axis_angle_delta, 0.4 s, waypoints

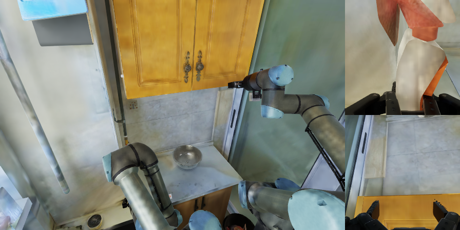R 419 -190 754, 89 -16 -44, 18 98 0, 88. L 424 438 144, 91 9 -41, 8 -100 -6, 33. Camera -269 436 1055, 82 -31 -49, -35 -94 0

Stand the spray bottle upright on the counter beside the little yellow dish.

right position: 0.0 0.0 0.0; rotation: 0.17 0.97 -0.17 0.1; gripper: 8.7
left position: -1.1 2.5 -0.4; rotation: 0.19 0.06 0.98 1.9; gripper: 0.0
